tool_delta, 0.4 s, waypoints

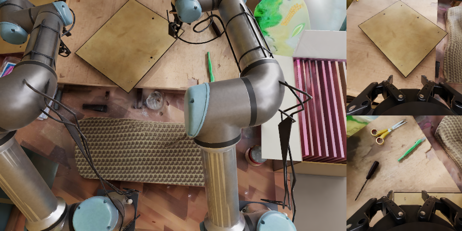R -1 868 673, 0 100 0, -61 0 -79, 88. L -496 883 632, 27 96 3, 12 0 -99, 88. Camera 976, -4 95 32, 100 4 0

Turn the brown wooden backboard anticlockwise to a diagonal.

done
